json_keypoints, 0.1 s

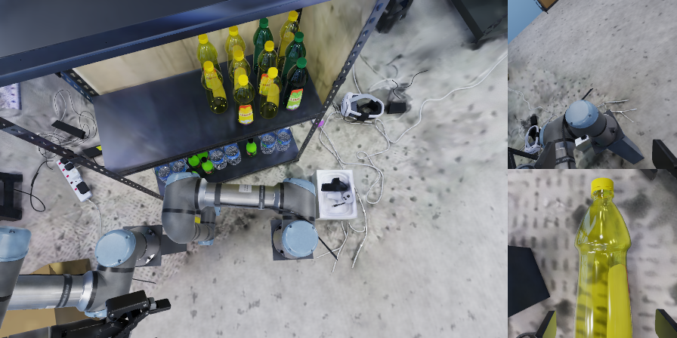R 146 227 109, -13 23 -96, 89 -40 -21, 88. L -138 19 1138, 4 -77 -64, -83 33 -45, 87. Camera 3 -151 1677, 26 -1 -97, -4 -100 0
{"right": {"points": [161.8, 199.0, 224.9, 98.6, 248.5, 120.7, 194.4, 205.3, 97.6]}, "left": {"points": [-142.7, 111.8, 1214.1, -182.2, 37.1, 1113.6, -93.9, 1.7, 1161.8]}}

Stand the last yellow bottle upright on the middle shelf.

{"right": {"points": [159.3, 204.8, 194.9, 95.7, 253.9, 90.7, 191.8, 211.3, 67.6]}, "left": {"points": [-142.6, 111.8, 1214.1, -182.5, 37.2, 1113.5, -93.7, 1.5, 1161.9]}}
